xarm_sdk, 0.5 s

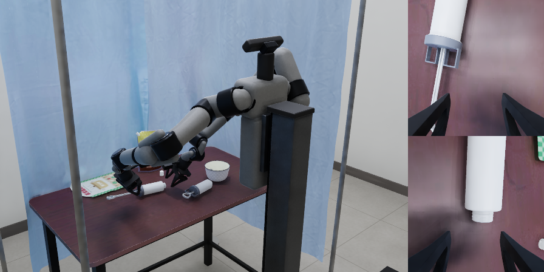R 386 154 48, 41 38 -83, 91 -9 41, 51. L 362 353 76, 18 -42 -89, -98 -5 -17, 54. Camera -1088 1148 907, 73 -59 -34, -63 -78 0
right.set_servo_cartesian([385.5, 153.7, 48.2, 153.4, -22.1, 95.3])
right.set_gripper_position(478)
left.set_servo_cartesian([362.5, 353.1, 76.5, -168.9, -25.2, -91.6])
left.set_gripper_position(511)

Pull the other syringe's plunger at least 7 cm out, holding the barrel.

right.set_servo_cartesian([323.1, 75.2, 79.4, 169.1, -7.7, 98.7])
right.set_gripper_position(614)
left.set_servo_cartesian([290.3, 270.8, 69.9, -174.5, -40.0, -83.9])
left.set_gripper_position(520)
